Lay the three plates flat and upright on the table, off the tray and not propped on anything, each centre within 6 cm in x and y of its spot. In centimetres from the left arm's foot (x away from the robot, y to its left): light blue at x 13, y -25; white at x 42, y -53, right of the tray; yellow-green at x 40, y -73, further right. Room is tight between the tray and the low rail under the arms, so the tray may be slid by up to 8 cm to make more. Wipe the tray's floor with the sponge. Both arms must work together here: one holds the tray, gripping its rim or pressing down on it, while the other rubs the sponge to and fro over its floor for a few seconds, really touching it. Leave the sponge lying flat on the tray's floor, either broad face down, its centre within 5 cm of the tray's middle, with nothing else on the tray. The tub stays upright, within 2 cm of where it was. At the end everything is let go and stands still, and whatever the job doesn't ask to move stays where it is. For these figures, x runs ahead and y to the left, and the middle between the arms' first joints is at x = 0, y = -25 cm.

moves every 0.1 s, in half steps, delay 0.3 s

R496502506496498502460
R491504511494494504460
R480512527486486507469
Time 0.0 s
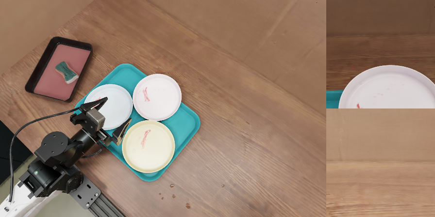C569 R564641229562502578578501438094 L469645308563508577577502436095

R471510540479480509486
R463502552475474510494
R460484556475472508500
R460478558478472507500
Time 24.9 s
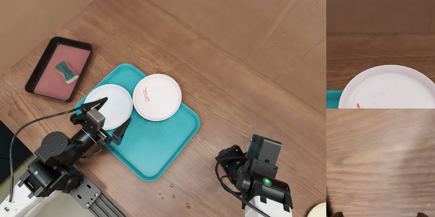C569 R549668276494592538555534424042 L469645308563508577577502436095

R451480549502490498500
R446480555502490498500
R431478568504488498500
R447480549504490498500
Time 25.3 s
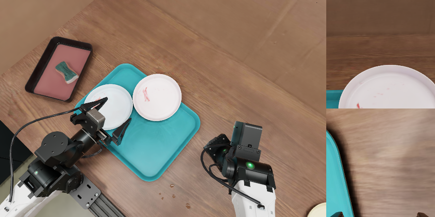C569 R541667284491593537560534427042 L469645308563508577577502436095

R449480549504490498500
R446480553504490498500
R434480564504488500500
R443482546504490500500
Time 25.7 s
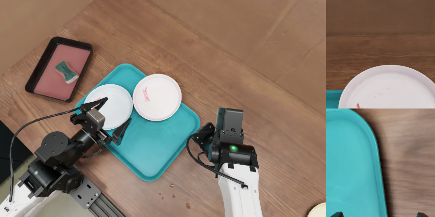C569 R532667292489593536564534431042 L469645308563508577577502436095

R451482543504492500500
R455480539504492500500
R455480541506492500500
R456482533504492500500
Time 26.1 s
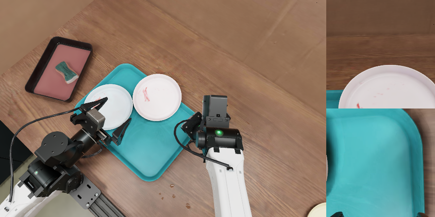C569 R524667299487593535567534434042 L469645308563508577577502436095

R462482528504492500500
R468482524504494498500
R471482520504494498500
R471482518504494500500
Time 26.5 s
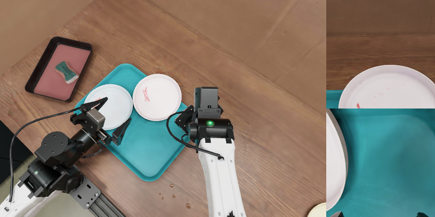C569 R519667304485593534569535436042 L469645308563508577577502436095

R473484520504494500500
R473484520504494500500
R471484518504494500500
R473484512504494500500
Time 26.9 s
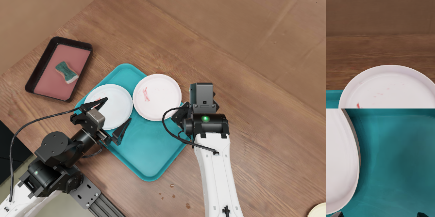C569 R517666306484593534570535438042 L469645308563508577577502436095

R477482511
R481484509
R483484509
R484484507
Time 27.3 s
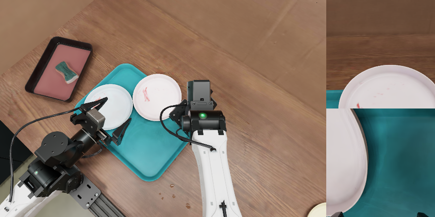C569 R516667308484593534571535438042 L469645308563508577577502436095

R484484507
R486486507
R492492503
R498496502
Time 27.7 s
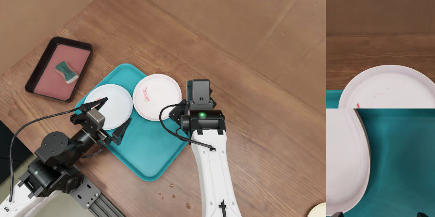C569 R515666308484592535571535439042 L469645308563508577577502436095

hold
hold
R500510506
R499522512
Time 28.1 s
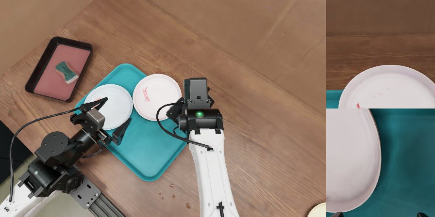C569 R513665309483592536572536440042 L469645308563508577577502436095

R496546526502500502500
R494562536
R494550526
R493544520
R490532523
R490520523
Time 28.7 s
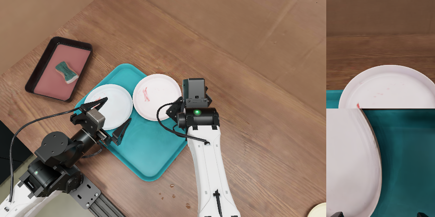C569 R513672313483592536572536440042 L469645308563508577577502436095

R491524515
R491524515
R493522516
R493522514
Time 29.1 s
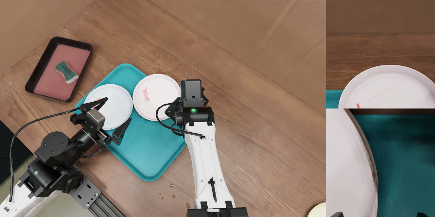C569 R512678315483592535572536440042 L469645308563508577577502436095

R495514512
R495512512
R495510512
R495512512
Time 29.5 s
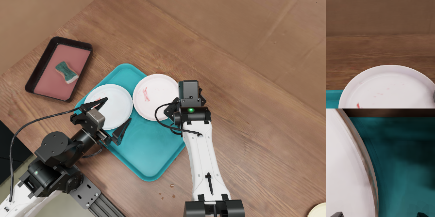C569 R511682317483592535572536440042 L469645308563508577577502436095

R495516512
R495512510
R495506508
R498500506
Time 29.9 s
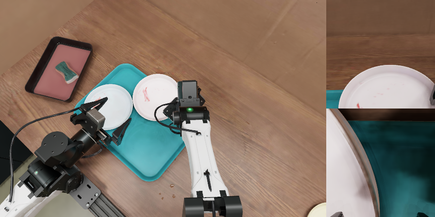C569 R511684318483592535571536440042 L469645308563508577577502436095

R498498506
R498500506
R498500506
hold
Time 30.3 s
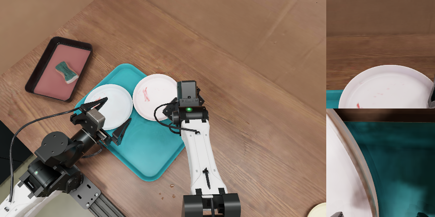C569 R510685318483592535571536440042 L469645308563508577577502436095

hold
hold
hold
hold
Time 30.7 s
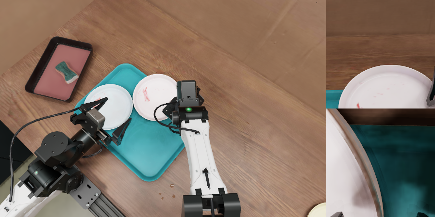C569 R510685319482592536571537440042 L469645308563508577577502436095

R500502500500500502460
R500500498500500502460
R500500498500500500483
hold
hold
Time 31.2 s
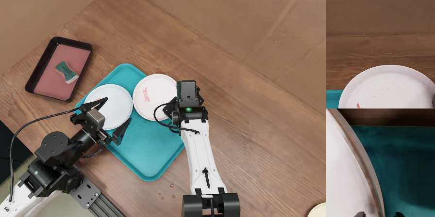C569 R510685319482591536571537440010 L469645308563508577577502436095

hold
R504494502
R506486504
R511468513
R517454521
R518440525
R515434519
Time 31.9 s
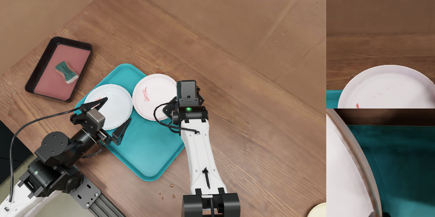C569 R510685319483592535571537440002 L469645308563508577577502436095

R511438513
R511442509
R511458509
R511474509
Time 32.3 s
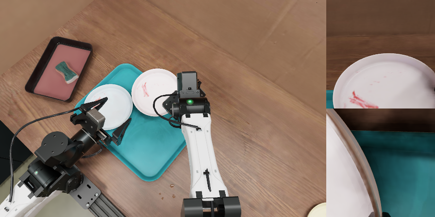C569 R510677321483592535571536440002 L469645308563508577577502436095

R512484505
R512488503
R512488503
R512488503
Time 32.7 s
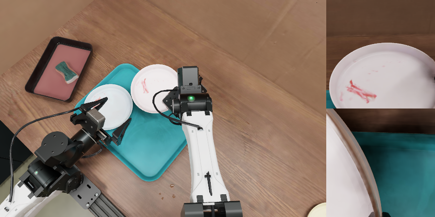C569 R510672321483592536571537440002 L469645308563508577577502436095

R512488505
R510490505
R506494502
hold
hold
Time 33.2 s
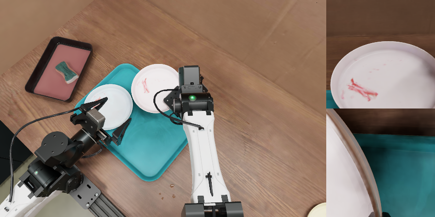C569 R511671322483592536571537440002 L469645308563508577577502436095

hold
hold
hold
R509500489500502502498 L496502502496498500460
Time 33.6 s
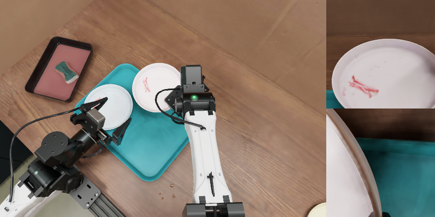C569 R512671322483592536571537441002 L469645308563508577577502436095

R519500479500506502498 L490504503492498499460
R539500456498512502498 L480506505482494499468
R556484440498516502498 L474500506478494499486
R558464444504516502498 L476484504480496495494
R560456446506518504498 L478482503478496493500
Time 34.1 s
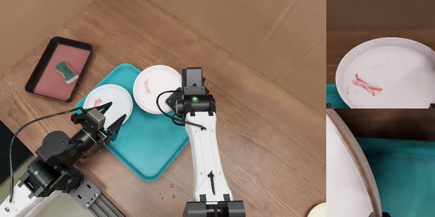C569 R513675320482592535571536439002 L468648309562513578578501438052

R558466442506520504498 L480490501474498494500
R559478432502520504498 L478492503474498494500
R542482447500516504498 L488486501482500493500
R542482447500516504498 L490486499482502493500
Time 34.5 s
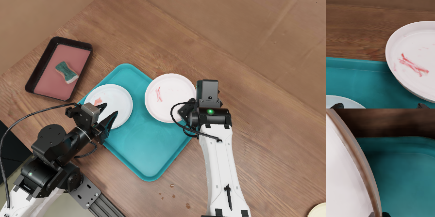C569 R523674311484592535566536434002 L462650311556524579582494444042

R544482445502518504498 L486488499478500495500
R555482431502520504498 L478490503474498494500
R543480449504518504498 L488486501484502495500
R543480449502518504498 L490486503484502495500
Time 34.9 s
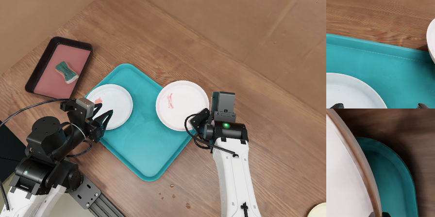C569 R531674303486593535560536429002 L457652312553535578585485449042

R544484443502518504498 L488488503482502497500
R553488431500518504498 L480490507480500499500
R544486447502516504498 L486486505488502499500
R541486449504514502498 L486484505488504499500
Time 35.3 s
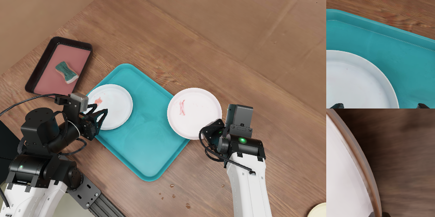C569 R540673294488593536553536424002 L453654312550545574587476456042

R542488445502514502498 L482486507486502501500
R551490431500516504498 L477488511482500501500
R540490446502512502498 L485486509488502501500
R538492444502512502498 L483486511488502499500
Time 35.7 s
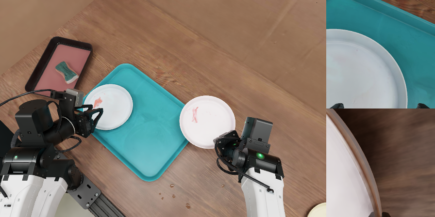C569 R549673286489593536545537419002 L449656313547555569588470464042

R538494438500512502498 L477488513486500499500
R549494431500514502498 L473490514482498501500
R538492446502510500498 L481488513490500501500
R534494444500508502498 L479486515490500501500
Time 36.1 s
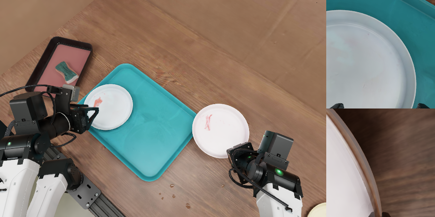C569 R557673278491593536537537415002 L445657313545564562589465471042

R534496438500510504498 L473490512486498501500
R545498429500514504498 L469492516482496501500
R534496442500510502498 L477492517490498501500
R530496444500508502498 L475492516490498503500
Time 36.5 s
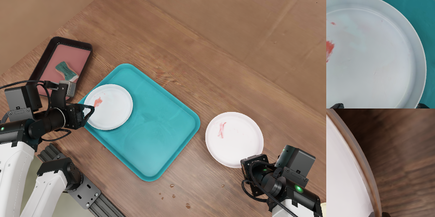C569 R566672270493593536530537412002 L441659314543572555590462479042

R532496440500508502498 L469494514484496503500
R543498429498512504498 L461496517480494505500
R530498444500510502498 L467496518488496505500
R529498448500508502498 L467496516488496505500
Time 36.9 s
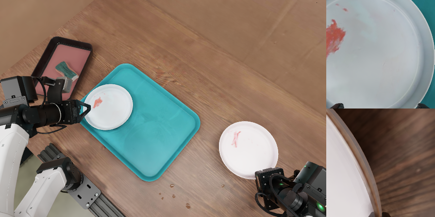C569 R575672261495593536522537410002 L438660314543578547590459487042

R532498444500508502498 L465498514484494505500
R542498433500512502498 L459498517480494505500
R531498448500510502498 L465498516486496505500
R529510454500508502498 L465498516486496505500
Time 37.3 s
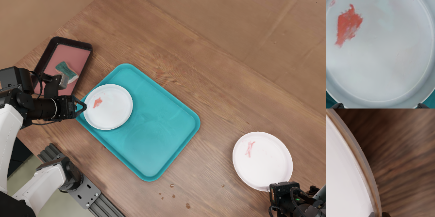C569 R583673252496593535514536408002 L434662315541583536590457496042

R531520454500508502498 L463500514482494505500
R537528450500510502498 L459502515480494505500
R527532460498506504498 L465500514486494505500
R506544476 L467500514486494505500
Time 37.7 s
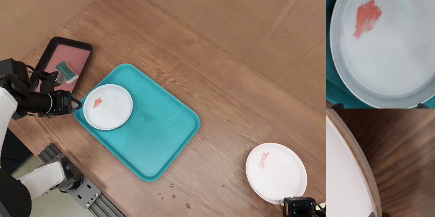C569 R591673243498594535507535407002 L429663316540588527590457505042

R495546492 L469498512486494505500
R488548495 L469502512486494503500
R481550491497500508498 L471500510488494503500
R479546489497500508498 L473500510490494503500
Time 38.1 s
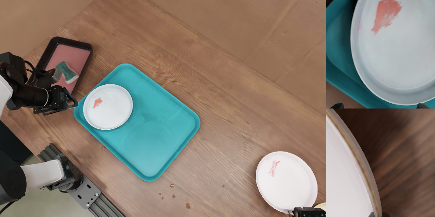C569 R597676238501594535503535407002 L425664317538591518591459512042

R479538489497500508498 L479498511494494502500
R481534491497500508498 L481498509496494502500
R483534491498500506498 L484496507494494502500
R483536491498500506498 L482496507494494502500
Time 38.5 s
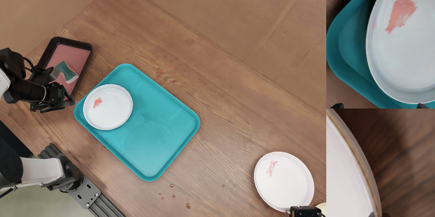C569 R597681238501593536504536407002 L422665318537592512591461516042

R481538489497500508498 L481498509494494502500
R481534489497500508498 L483498509496496502500
R481528489497500508498 L486496507
R481522491498500506498 L488494507
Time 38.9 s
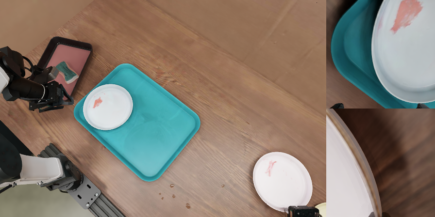C569 R598683238501593536504536407002 L421666318537592509591462518042

R481520491 L489494507
R481520491498500506498 L489496507
R481518491498500506498 L492498505
R486512493 L496498502
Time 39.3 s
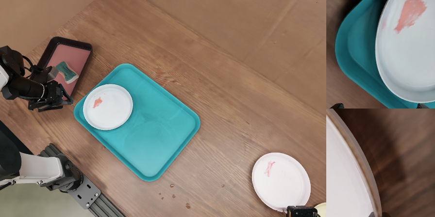C569 R597685238501593536504536407002 L420666319537593508591463519042

R492508497
R496504500
hold
hold
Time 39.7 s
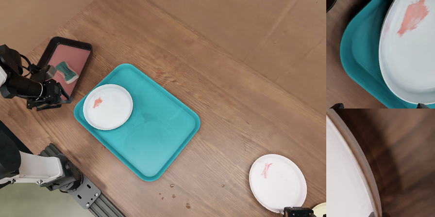C569 R595686237499594535503535406002 L419665319536593508591463520042

hold
hold
R498502500500500500528
R500502500500500500528
R498500498500500500517
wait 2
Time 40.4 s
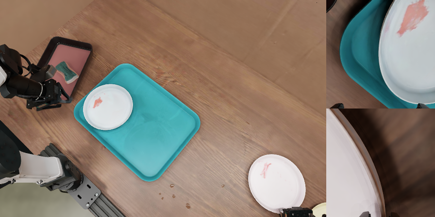C569 R595687237498594535503535406020 L419665319536593508591463520042

hold
R504494500500502500526 L502512502
R506486502500502500526 L506524506
R510478507500502500513 L516548507
R515466511 L528572506
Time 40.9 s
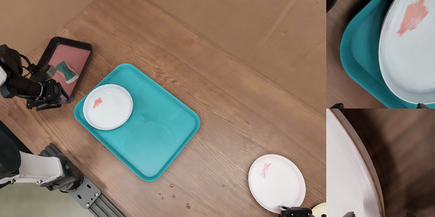C569 R595687237498594535503535406036 L419665319536593508591463520042

R527448518 L537580492490500495500
R533432522505500492500 L539574487488500495500
R514420529503492490500 L535562484490500495500
R496408536501484490500 L535556484492502495500
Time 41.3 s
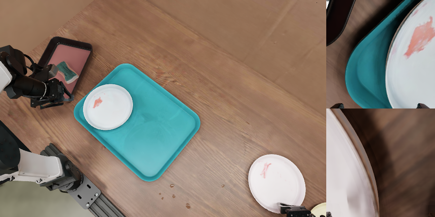C569 R594686236495594533502533406055 L419671323534593512591464520042

R494406538503482486500 L531548482492502495500
R483414553503478480482 L529542482492502495500
R466426556501474480482 L527536482492502495500
R450436559499472482491 L527536482492502495500
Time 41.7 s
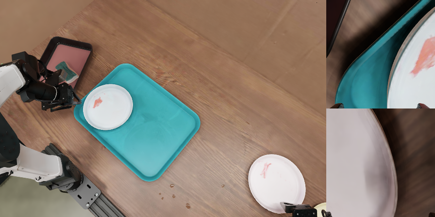C569 R592679238490595531503531405055 L422680324535593512591464521042

R469444546501480484500 L525530482494504496500
R471450546501482484500 L521524481494504496500
R463456550501482484500 L519518481494504496500
R446456559501478484500 L519516481494504496500
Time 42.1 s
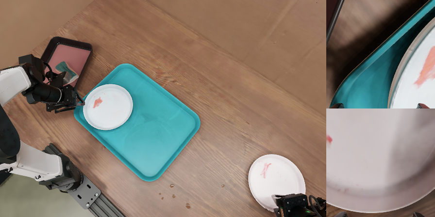C569 R584673245489595528517530406038 L424683325535593511591464522042

R461456548503484486500 L519514481494504498500
R461456546501486486500 L519514481494504498500
R459458549501486486500 L515512487
R446456563501482486500 L509506493
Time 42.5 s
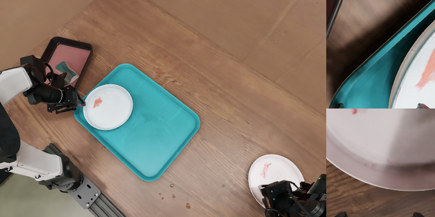C569 R575672252488596524530527409038 L424684324535593510591464522042

R461458552503488488500 L504504496
R461464550503488488500
R457470551501488488500
R442470560499482488500
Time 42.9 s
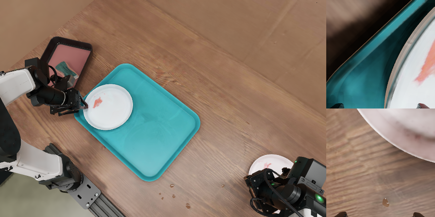C569 R565670258487597521541525412038 L426686322536593508591463521042

R457474549499488490500
R457480547499488492500
R455482549497488492500
R440480560497482492500
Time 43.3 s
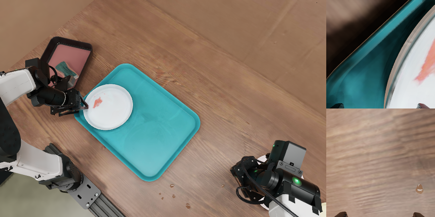C569 R555668265487597519551523417038 L426686322536593508591463521042

R453482551499486492500
R455480551501488492500
R451480551499486490500
R438480560499482490500
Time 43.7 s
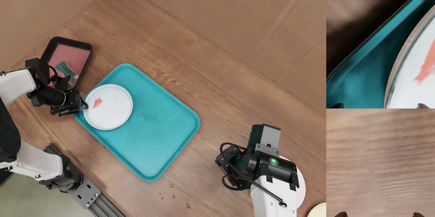C569 R546667272487598514559519422038 L426686322536593508591463521042

R451482551501486492500
R459482545501490492500
R465482542501492492500
R463482542501490492500
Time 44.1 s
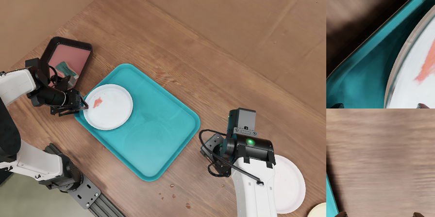C569 R536667278487599510568517428038 L426686322536593508591463521042

R465484538503490492500
R474484532503492492500
R480484529502494494500
R486486523502498494500
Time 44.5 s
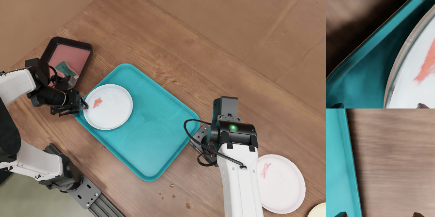C569 R529666284487599508573515433038 L426686322536593508591463521042

R489486521502498494500
R487486519502496494500
R484486523504496494500
R482486523502496494500
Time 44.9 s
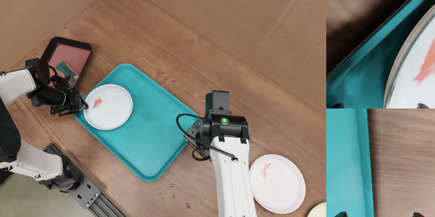C569 R526666286488599507575514435038 L426686322536593508591463521042

R483486521502496494500
R489486519504498494500
R493486516504498494500
R497486512504500494500
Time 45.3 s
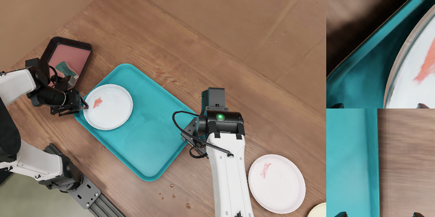C569 R524666288488599506576513436038 L426686322536593508591463521042

R497486512504500494500
R497488510
R497488510
R497488510
R499492508
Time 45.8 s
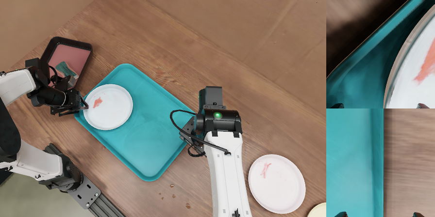C569 R524666288488599506577513437038 L426686322536593508591463521042

hold
hold
hold
hold
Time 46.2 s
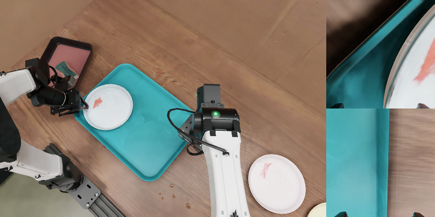C569 R523664289490599507577512438038 L426686322536593508591463521042

hold
hold
L500500500500500500460
L500500500500500500460
L500500500500500500483
